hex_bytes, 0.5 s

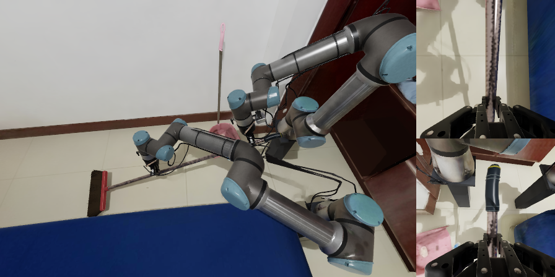R 226 811 500, 37 92 -11, 8 -15 -99, 21. L -292 1021 427, 5 99 -15, 8 -15 -98, 21. Camera 1266, 0 84 54, 100 0 0

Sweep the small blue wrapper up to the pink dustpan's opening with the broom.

74B7E994F81279B7F6FF97807F78AA81979B7F8FFF
